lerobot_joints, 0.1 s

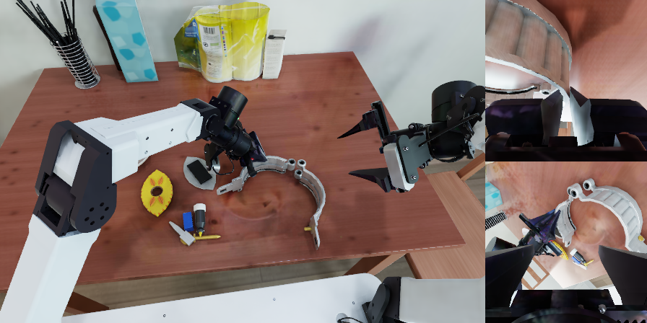R joints -24 76 60 -62 -45 -138, 278 -283 191, 41 62 -67, -70 -27 -67, 74. L joints -43 139 113 -33 27 -144, 386 -136 59, 5 -64 -77, 100 9 -1, 7. Camera -35 -37 623, 59 -6 -80, -11 -99 0
{"right_j1.pos": -23.9, "right_j2.pos": 75.7, "right_j3.pos": 60.4, "right_j4.pos": -61.7, "right_j5.pos": -45.4, "right_j6.pos": -137.9, "right_grip.pos": 84, "left_j1.pos": -43.2, "left_j2.pos": 138.5, "left_j3.pos": 113.5, "left_j4.pos": -33.5, "left_j5.pos": 26.5, "left_j6.pos": -143.9, "left_grip.pos": 7}

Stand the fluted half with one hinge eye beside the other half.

{"right_j1.pos": -23.9, "right_j2.pos": 75.7, "right_j3.pos": 60.4, "right_j4.pos": -61.7, "right_j5.pos": -45.5, "right_j6.pos": -137.9, "right_grip.pos": 84, "left_j1.pos": -44.3, "left_j2.pos": 138.6, "left_j3.pos": 113.2, "left_j4.pos": -33.1, "left_j5.pos": 26.0, "left_j6.pos": -145.0, "left_grip.pos": 0}
